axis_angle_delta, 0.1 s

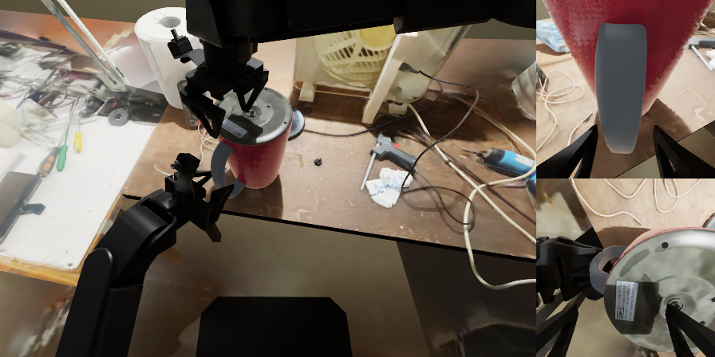R 517 91 233, -10 7 -99, 83 -55 -12, 84. L 459 126 110, 75 -51 -42, -57 -82 0, 54. Base. Camera 217 24 534, 51 0 -86, 0 -100 0

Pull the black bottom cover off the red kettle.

right position: 0.1 -0.4 -0.4; rotation: -0.73 0.59 0.35 0.6; gripper: 8.5
left position: 0.5 -0.3 -0.3; rotation: 0.64 -0.58 -0.50 0.1; gripper: 5.5
base: 0.0 0.0 0.0
